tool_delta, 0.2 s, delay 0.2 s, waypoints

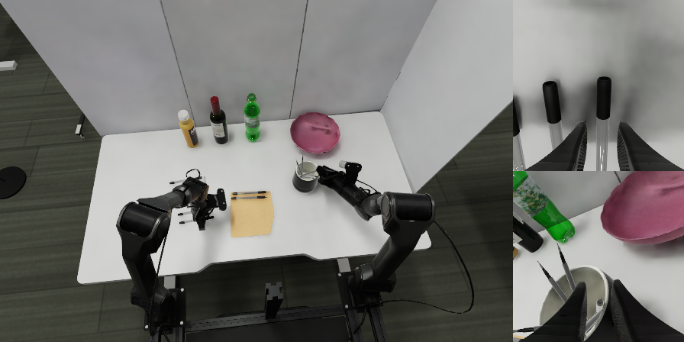R 215 947 535, -50 33 80, 79 55 27, 17. L -212 1043 398, -8 100 -3, 18 -1 -98, 21. Camera 1063, -1 87 49, 100 2 0

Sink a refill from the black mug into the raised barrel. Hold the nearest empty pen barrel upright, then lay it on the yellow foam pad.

R500500502500500500483 L500501509499498499479
